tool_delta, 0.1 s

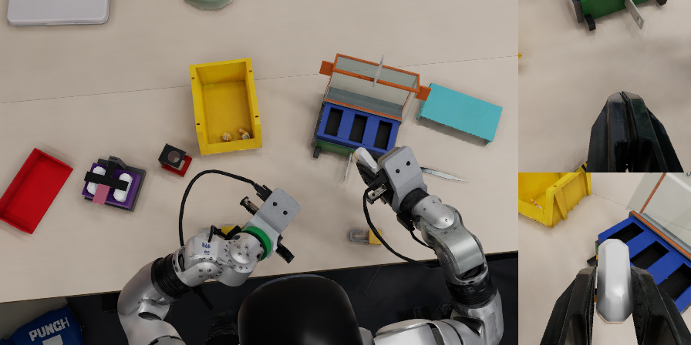R 182 797 238, -51 46 72, 81 -1 58, 22. L 50 839 160, 50 65 57, 75 0 -66, 0. Camera 930, 0 96 26, 100 0 0

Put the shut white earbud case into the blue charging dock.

R505530506478499512478 L500500500
